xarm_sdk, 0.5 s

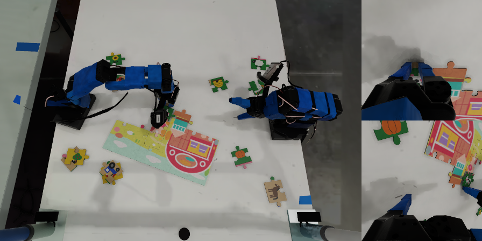R -4 -168 58, -2 58 -82, -7 81 58, 114. L 34 31 17, 0 1 -100, -25 -97 -1, 10. Camera -262 -18 636, 37 2 -93, 8 -100 1
right.set_servo_cartesian([-4.4, -167.7, 58.0, 144.7, 1.6, -176.2])
right.set_gripper_position(849)
left.set_servo_cartesian([34.1, 30.7, 17.1, -179.3, 0.3, -14.5])
left.set_gripper_position(76)

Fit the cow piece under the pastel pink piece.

right.set_gripper_position(850)
left.set_servo_cartesian([34.1, 30.7, 14.2, -179.3, 0.3, -14.5])
left.set_gripper_position(64)
